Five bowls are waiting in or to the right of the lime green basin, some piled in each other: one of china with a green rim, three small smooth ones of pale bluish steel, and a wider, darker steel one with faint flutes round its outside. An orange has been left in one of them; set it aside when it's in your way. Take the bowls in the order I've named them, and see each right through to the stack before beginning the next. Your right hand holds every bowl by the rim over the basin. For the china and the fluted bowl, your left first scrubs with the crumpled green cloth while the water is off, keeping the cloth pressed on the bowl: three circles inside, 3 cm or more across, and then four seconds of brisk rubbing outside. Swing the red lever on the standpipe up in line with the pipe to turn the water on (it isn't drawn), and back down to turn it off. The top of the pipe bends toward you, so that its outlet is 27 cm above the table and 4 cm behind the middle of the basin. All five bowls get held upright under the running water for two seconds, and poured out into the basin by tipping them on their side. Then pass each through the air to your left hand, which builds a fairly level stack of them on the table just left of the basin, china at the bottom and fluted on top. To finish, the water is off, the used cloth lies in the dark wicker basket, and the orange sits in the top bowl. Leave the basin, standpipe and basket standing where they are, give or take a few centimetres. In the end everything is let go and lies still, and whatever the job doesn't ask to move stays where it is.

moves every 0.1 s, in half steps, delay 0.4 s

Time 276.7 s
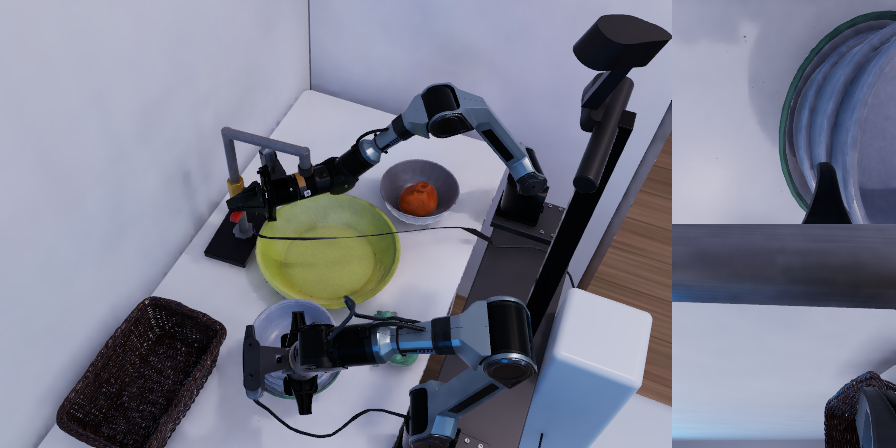C551 R446747464406503466501600505000 L481754380478592533491464593049

R505544489503498488500 L508478497
R505544489503498488500 L508478497
R504544491501500487500 L507478499
R504540491500500489500 L507482499
R504536495502500490500 L507488499
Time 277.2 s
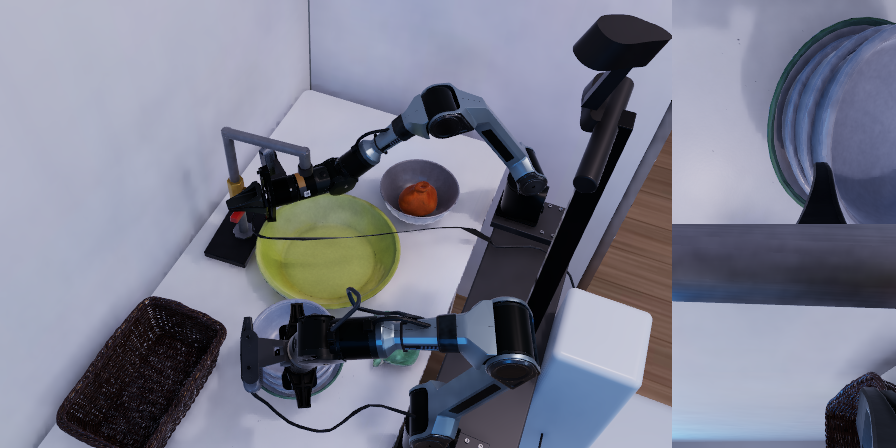C551 R446747464406503467501600505000 L481750380478592533490464593050

R503534499502500490500 L509494499
R504532502502500490500 L509496499
R503530503502502490500 L507496499
R503530503502502490500 L505496498
R503532503502502490500 L503498497
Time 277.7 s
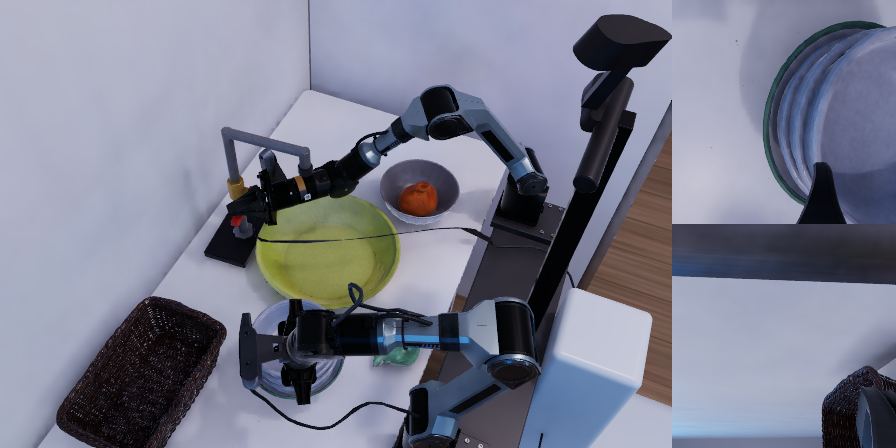C551 R446749463406503466502600505000 L481747380478592533490464593050

R504528502501500492500
R502526501501500492500
R501526503501500492500
R503526503501500492500
R508518506501502492500
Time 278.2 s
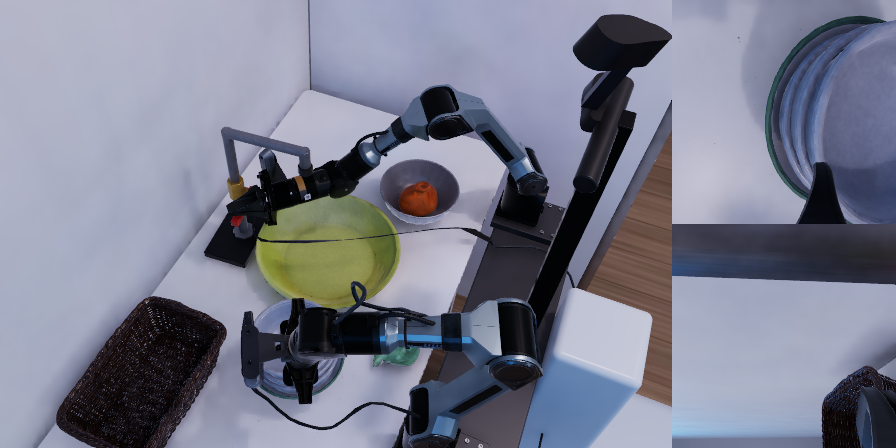C551 R446749463406503466502600505000 L482746379478592532490465593050

R516508509501502492500
R535494526501502492500
R549476543501502494500
R557468559
R556462576
R551454579499502506500
R555456574504502506500
R560454567510502507500
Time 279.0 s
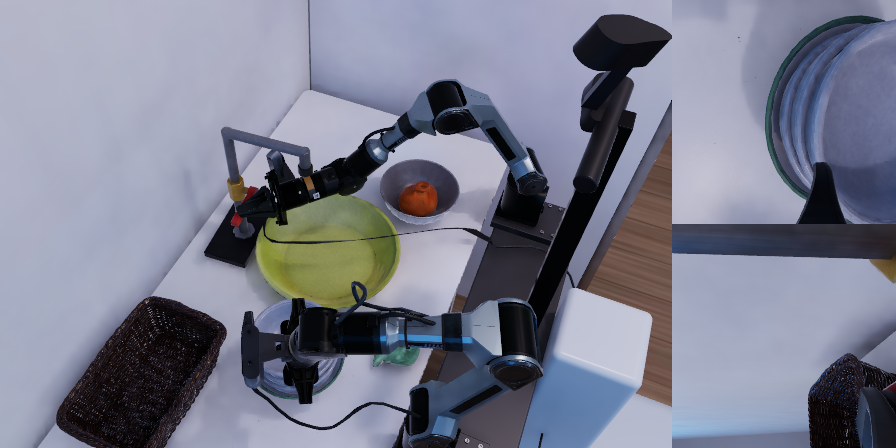C551 R452751464407510465508599506000 L482746379478592532491465593050

R549446549509502510500
R546446535518504508500
R550452526531506504500
R557460524542506498540
R558468527545506496540
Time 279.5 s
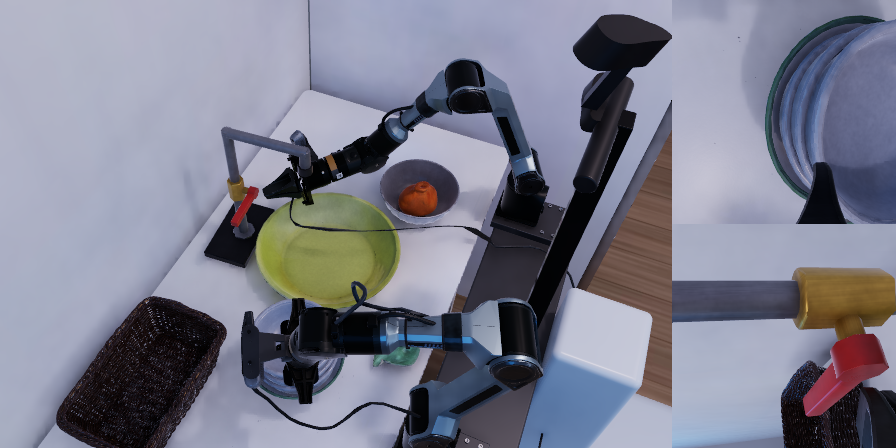C551 R464753479407518468516598509000 L482746379478592532491465593050

R558472527544506493540
R560474523545504491540
R563474520546500489540
R563476520546498489539
R565478521544496488523
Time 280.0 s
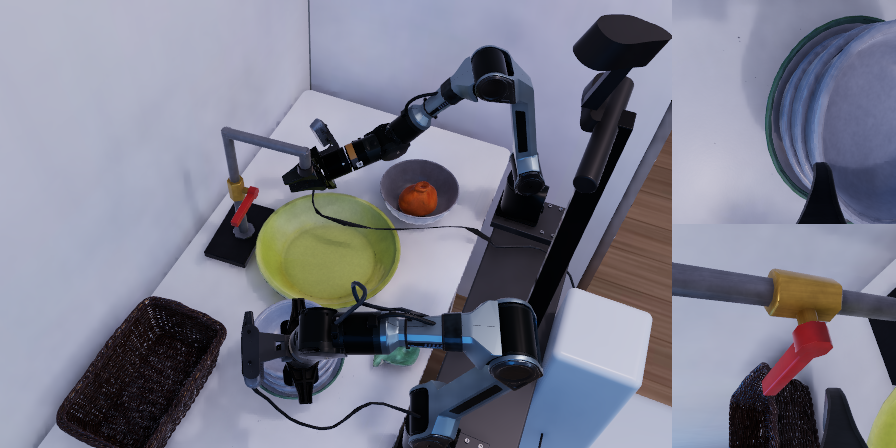C551 R476753484408532477525592531038 L482746379478592532491465593050

R565480521543494486508
R565480521541492485500
R565482521542490483500
R567484522540488482500
R569486521539486480500
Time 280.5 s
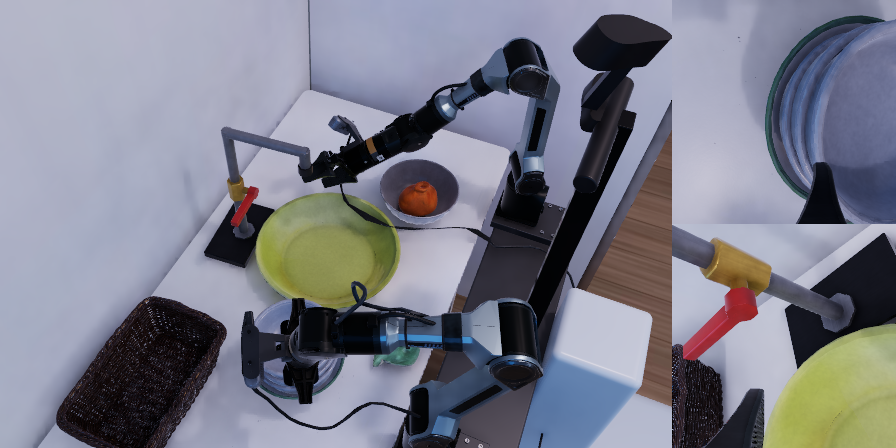C551 R489755489415552489537573557099 L482746379478592532491465593050

R569486521537482479500
R569486521534480476500
R570488519529480473500
R569490521527480472500
R569490523524480473500
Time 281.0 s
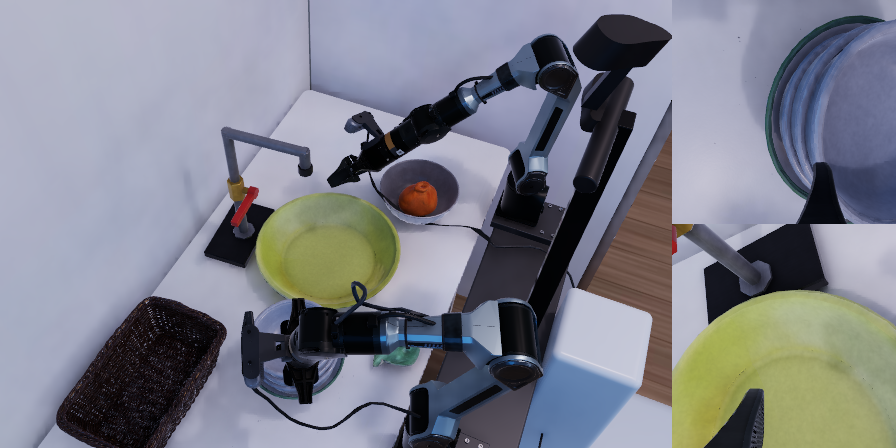C551 R504758494428569500544546577099 L482746379478592532491465593050

R567488522521478472500
R564488523517478470500
R564488523515478470500
R560486523511480470500
R558484523506480470500
